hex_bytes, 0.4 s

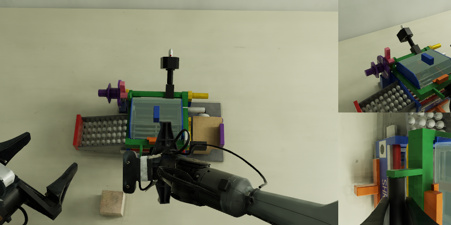R -2 733 230, -26 86 45, 1 -46 89, 14. L -186 575 179, 49 32 81, 85 0 -52, 98. Camera 849, 3 91 42, 100 -4 0

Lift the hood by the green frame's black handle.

862A7B6456D67F27B9E3C800800800800800800023
